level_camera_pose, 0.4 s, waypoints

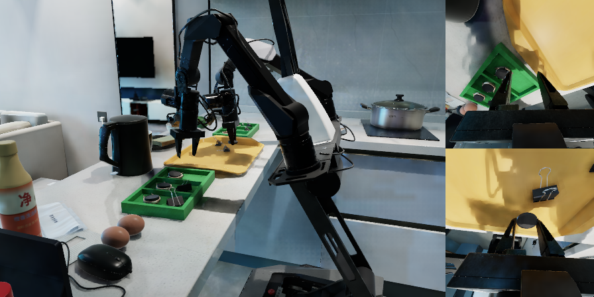R 45 331 1248, 15 99 -4, 22 0 98, 37. L -118 316 1012, -9 100 2, 85 7 53, 46. Camera 389, 0 28 96, 100 0 0
R511583562515599496522500598037 L471579503491600502585507553046

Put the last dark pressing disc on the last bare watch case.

R508578588514599501492500600026 L486581529480598504564510576053
